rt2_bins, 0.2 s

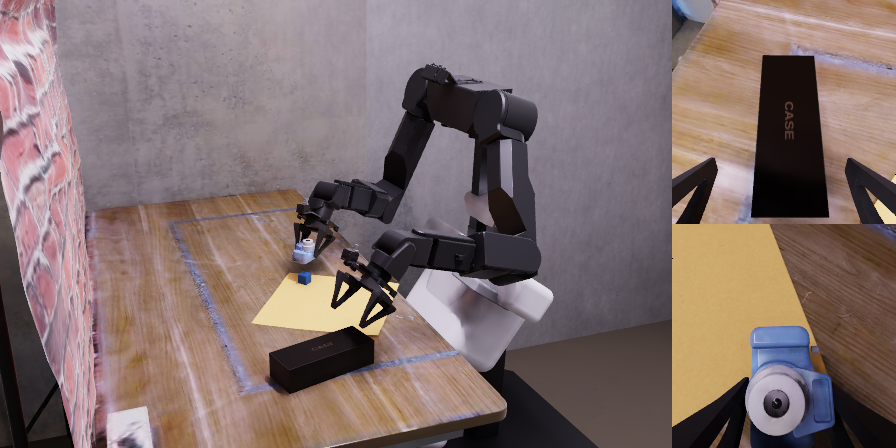R 459 6 73, 49 36 -80, 60 -80 1, 55. L 518 461 119, 69 16 -70, 23 -97 0, 98. Camera 1004 1678 791, -33 -88 -34, -94 35 0

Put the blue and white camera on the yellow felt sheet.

0 124 140 127 127 127 143 217 128 128 128 128 128 128 1
